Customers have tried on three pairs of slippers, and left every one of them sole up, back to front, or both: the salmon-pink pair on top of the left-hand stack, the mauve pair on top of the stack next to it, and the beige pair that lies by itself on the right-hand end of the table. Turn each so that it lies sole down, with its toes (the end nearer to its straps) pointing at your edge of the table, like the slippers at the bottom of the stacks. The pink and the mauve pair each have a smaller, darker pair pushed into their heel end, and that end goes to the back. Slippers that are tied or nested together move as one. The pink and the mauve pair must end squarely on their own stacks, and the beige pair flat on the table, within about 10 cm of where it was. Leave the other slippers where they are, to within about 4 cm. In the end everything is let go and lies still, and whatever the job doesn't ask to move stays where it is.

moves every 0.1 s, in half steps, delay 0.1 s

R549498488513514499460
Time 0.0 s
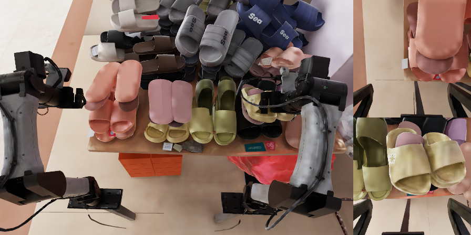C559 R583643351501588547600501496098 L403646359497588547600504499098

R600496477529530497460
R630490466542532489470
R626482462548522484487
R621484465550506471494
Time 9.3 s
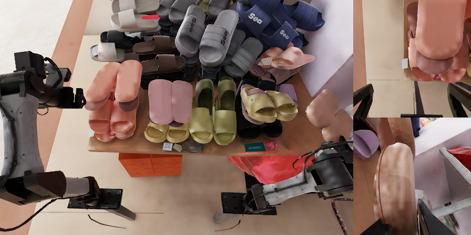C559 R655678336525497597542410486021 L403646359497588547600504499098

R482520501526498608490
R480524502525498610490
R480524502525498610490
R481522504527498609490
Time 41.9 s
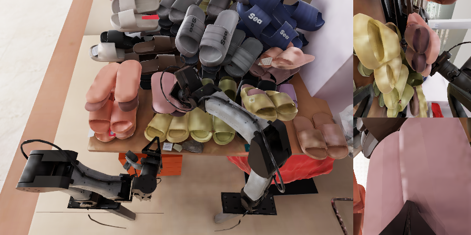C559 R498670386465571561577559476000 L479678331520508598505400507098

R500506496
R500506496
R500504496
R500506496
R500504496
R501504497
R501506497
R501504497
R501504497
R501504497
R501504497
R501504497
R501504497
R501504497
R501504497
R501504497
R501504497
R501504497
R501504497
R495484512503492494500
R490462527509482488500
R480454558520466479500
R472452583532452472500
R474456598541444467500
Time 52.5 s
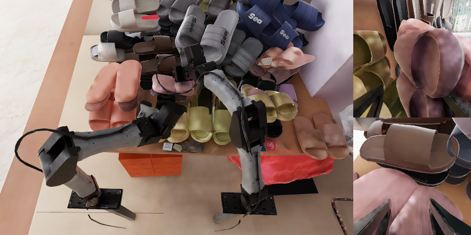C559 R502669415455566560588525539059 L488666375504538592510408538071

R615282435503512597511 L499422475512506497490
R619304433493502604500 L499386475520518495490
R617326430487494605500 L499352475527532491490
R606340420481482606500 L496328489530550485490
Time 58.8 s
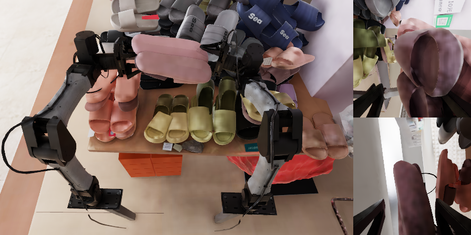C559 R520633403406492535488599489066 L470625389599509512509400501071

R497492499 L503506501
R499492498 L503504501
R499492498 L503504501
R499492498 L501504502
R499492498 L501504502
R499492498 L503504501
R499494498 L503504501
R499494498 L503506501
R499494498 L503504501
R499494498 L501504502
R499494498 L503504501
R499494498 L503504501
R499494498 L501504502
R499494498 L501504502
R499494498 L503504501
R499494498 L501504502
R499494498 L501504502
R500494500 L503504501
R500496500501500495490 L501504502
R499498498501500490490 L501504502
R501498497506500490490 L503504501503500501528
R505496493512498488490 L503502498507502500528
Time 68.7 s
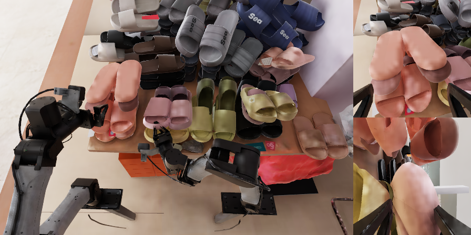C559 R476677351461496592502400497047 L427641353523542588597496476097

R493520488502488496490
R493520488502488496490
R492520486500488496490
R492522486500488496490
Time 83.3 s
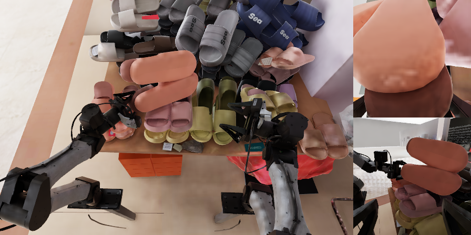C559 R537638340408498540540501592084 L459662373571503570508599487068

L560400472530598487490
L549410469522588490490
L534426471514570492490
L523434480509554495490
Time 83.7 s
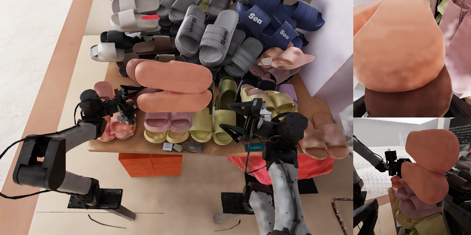C559 R537638340408498540540501592084 L466657373593494536509599493068

L514442485504534495490
L508444493504516495490
L503444498504506495490
L501444506506500494490
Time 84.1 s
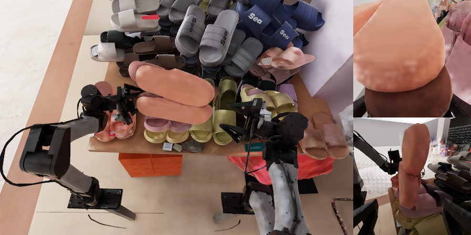C559 R537638340408498540540501592084 L468656369599493512508599492068

L502442511506498494490
L501442513506496494490
L500452512506496494490
L500466507504496495490
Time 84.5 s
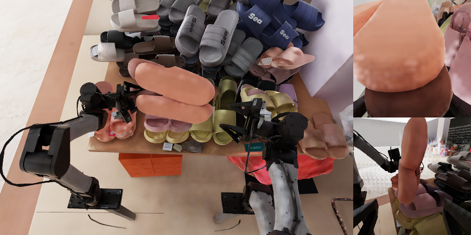C559 R537638340408498540540501592084 L469652370599492510509599493068

L500476504503496498490
L499484503
L498488501
L500490500
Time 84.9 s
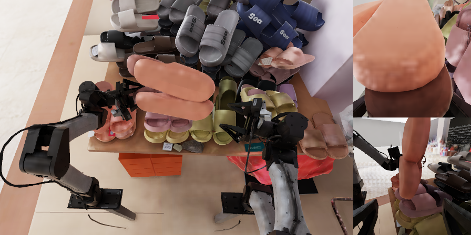C559 R537638340408498540540501592084 L469650371599491511510599493068

L500494500
hold
hold
hold
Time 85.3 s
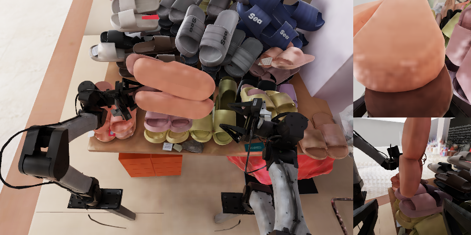C559 R537638340408498540540501592084 L469649371599490512511599494068

hold
R475498508502498503500
R449496516503498505500
R429498525501498509500
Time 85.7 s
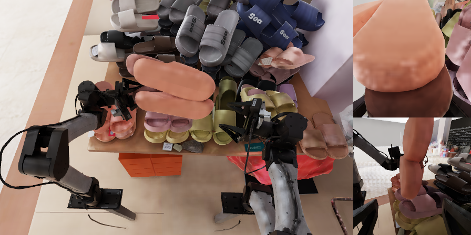C559 R535637339408497538538498592084 L469649371599490512510599495068

R429498537498504513500
R437498543498508513500
R445498544495510512500
R459498540495512507500
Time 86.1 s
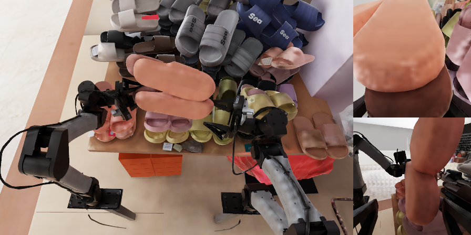C559 R523637343406492533533499594084 L469649371599490512510599495068

R469494530497512506500
R480486521502510503500
R487482517504508502500
R493482511505506501500
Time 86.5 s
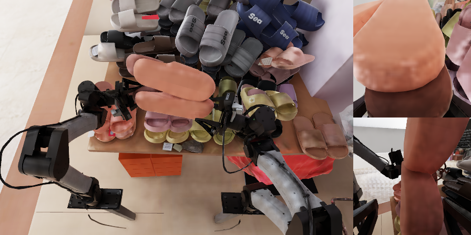C559 R518639346407492536535503593084 L469649371599490512510599495068

R495480507505504501500
R495478503505502501460
R495478503505500501460
R494478501507500500460
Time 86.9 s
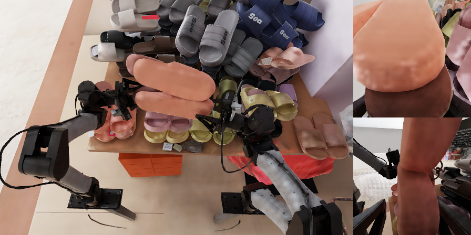C559 R518639347408492537537504593054 L469649371599490512510599495068

R495482503505502501460
R498486504505502501467 L501504495
R498488504504502502470 L501504495
R499488503503502501472 L502506496
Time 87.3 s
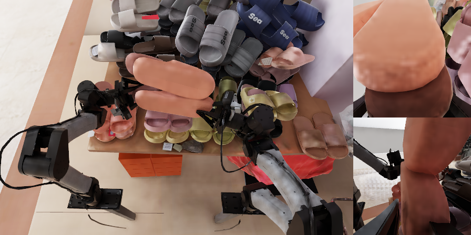C559 R517638347407491537537503593029 L468648371599490514511599496068

R501490502503502501472 L502506496
R501490502505502501472 L502506496
R501490502 L502506496
R501492502 L502506496
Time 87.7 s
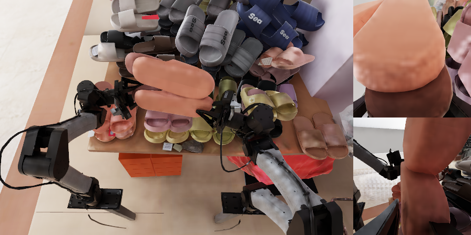C559 R517638348407491537537503593029 L468648372599490514511599495068

R503492501 L502506496
R503492501 L502506496
R503494501 L501506497
R503494501 L501506497
R503494501 L501508497
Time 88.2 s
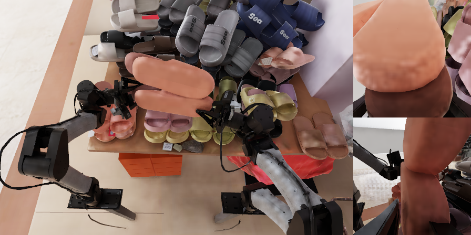C559 R517638348407491537537503593029 L468648372598490514511599496068

R503496501 L501508497
R503496501 L501508497
R503496501 L501508497
R503496501 L501508497
L501508497
L501508497
L501508497
L501508497
L501508497
L501508497
L501508497
L501508497
L501508497
L501506497
L501508497
L501506497
L502504499498500501531
L502502499498500501531
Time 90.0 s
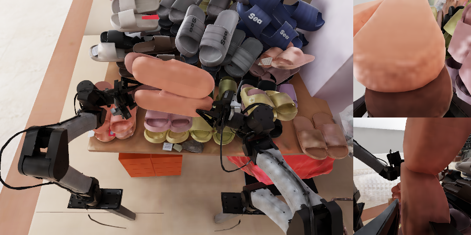C559 R517637348407491537537502593029 L468648372599490514511599496071

L500500500500500500524
R497504495 L499490510498494497500
R494504494496494498490 L498490513496492498500
R494506494496494498490 L498490513495492496500
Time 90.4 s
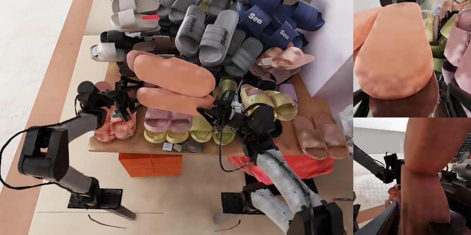C559 R517636348409489540540501592029 L468649370599491510510599497097

R494504494497494499490 L497488515496492498500
R497506495497494499490 L496488514496492498500
R497506495496494500490 L498488513496494498500
R497506495497494499490 L498488513498494497500
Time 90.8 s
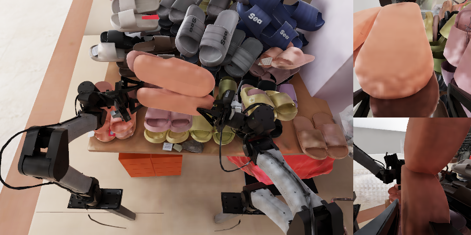C559 R517636348409490539540501592029 L468649370599491510509599496097

R495506496497494499490 L499488510498494497500
R497504499 L498488508
L499490505
L499492503
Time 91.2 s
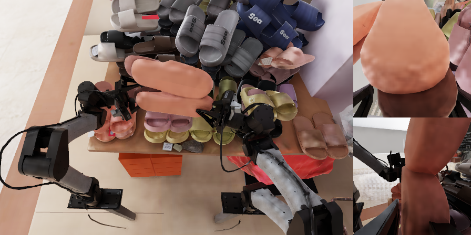C559 R517637347407490536537501593029 L468649371599490513511599494097

L499492503
L501494502
L500494500
L500496500
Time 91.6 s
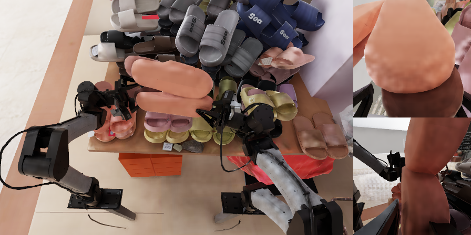C559 R517637347407490536536502593029 L468648371599490513511599494097

L500496500
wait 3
L480502498
L460506495
R501504502503502498490 L430514487497494506500
R499512503507502496490 L401526488488486512500
R497508502526502489490 L392502473491474512500
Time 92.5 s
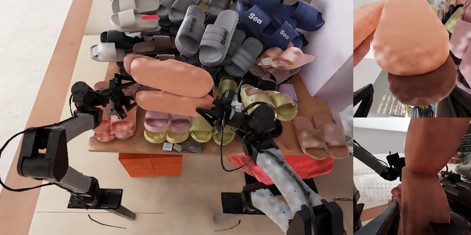C559 R517635347407489536536500593029 L464646371598489514511599499098

R493504500546500483490 L398478460497466511500
R482498497568502477490 L396476456497458511500
R473492493581504472490 L391490464492452509500
R456488491589510467490 L382522483477446504500
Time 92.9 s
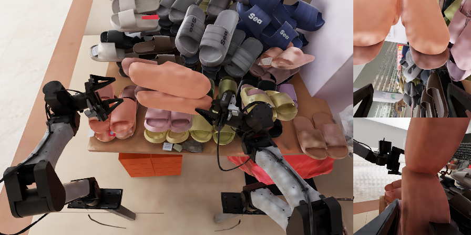C559 R516637348407490536537485592029 L446641367594496535508599488098

R448484493593516465490 L375538496465442500500
R435482503594526464490 L365528498457438493500
R426480513594536464490 L356506496458436492500
R412486523590548459490 L355468482474436494500
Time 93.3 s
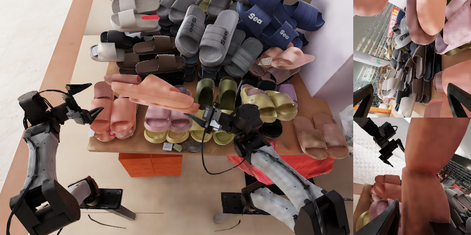C559 R504638345406494534531441575029 L422646364574509567523590462098

R405490532583558459490 L358450474482436501500
R401498544573566458490 L357450472482434497500
R400500551565574460490 L352458477479432491500
R401500557556576465490 L364482484476440479500
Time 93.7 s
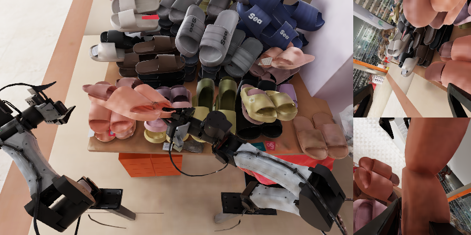C559 R483643345413500549524413543029 L397637360543518588541583463098

R407498559546578468490 L376504489472444468500
R413502557536576474490 L404516494475456466500
R417506555529574478490 L426516492481466467500
R420516553520570483490 L457514493488480475500
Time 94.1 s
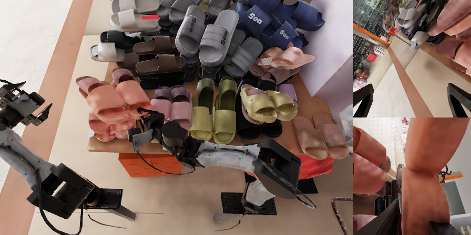C559 R461650351433503574513402516029 L379634359519526595558575468098

R421524551514568485490 L476514495492488482500
R439530542509558492490 L489512497496496489500
R457532534505550497490 L494512497497498490500
R477522525502538499490 L496510498498498492500
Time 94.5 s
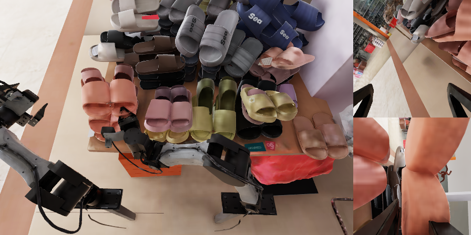C559 R444660359459504591504400506029 L375634358514528595564571470098

R482512517501530502490 L496512498497500490500
R491492505501518506490 L496510498498500492500
R495482496502508508490 L497508499
R496478493502502508490
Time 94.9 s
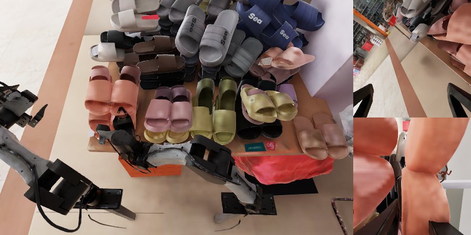C559 R442666363473504596502400505029 L375636358514529595566568469098

R493478492501500506490
R491480492501498506490
R491480492501498506490
R492486491501496506490
